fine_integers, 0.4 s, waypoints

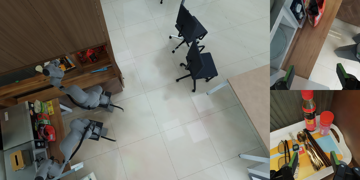R 374 -451 602, 21 -71 -67, -96 -29 0, 74. L 199 576 424, 38 -25 -89, -55 -83 -1, 91. Camera -619 173 2121, 6 -29 -95, -98 -21 0
37360,-45080,60189,20076,-14891,8856,7362,19917,57622,42375,28096,-8497,6766,9071

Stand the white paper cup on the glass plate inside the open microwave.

37358,-45079,60192,20078,-14885,8853,7440,33956,51700,45028,26585,-10783,8451,9066
